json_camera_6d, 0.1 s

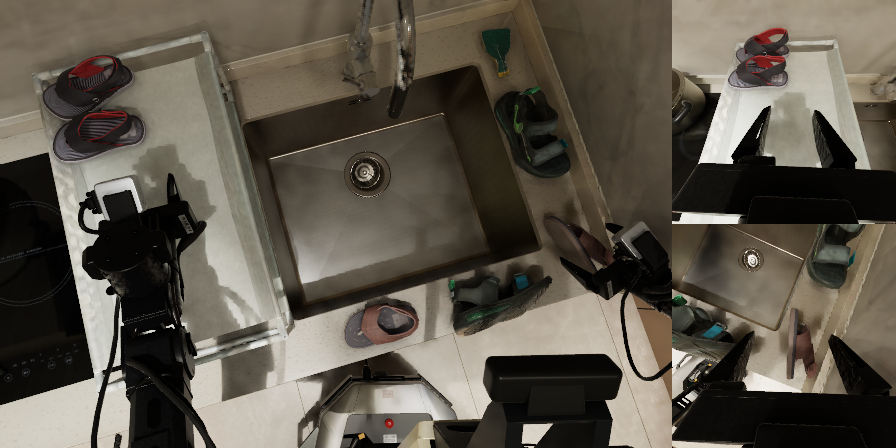R 428 38 757, -38 -46 80, 81 -59 5, 94. L -250 -50 599, -27 -77 57, 96 -25 12, 51. Camera 1054, 3 -15 -99
{"right": {"position": [0.428, 0.038, 0.757], "rotation": [-0.451, -0.668, -0.592, 0.809, -0.587, 0.046], "gripper": 0.094}, "left": {"position": [-0.250, -0.050, 0.599], "rotation": [-0.047, -0.584, -0.810, 0.961, -0.249, 0.123], "gripper": 0.051}}

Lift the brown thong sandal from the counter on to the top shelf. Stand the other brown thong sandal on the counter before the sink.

{"right": {"position": [0.428, 0.038, 0.757], "rotation": [-0.451, -0.668, -0.592, 0.808, -0.587, 0.047], "gripper": 0.095}, "left": {"position": [-0.211, -0.040, 0.593], "rotation": [-0.083, -0.599, -0.796, 0.971, -0.230, 0.071], "gripper": 0.050}}
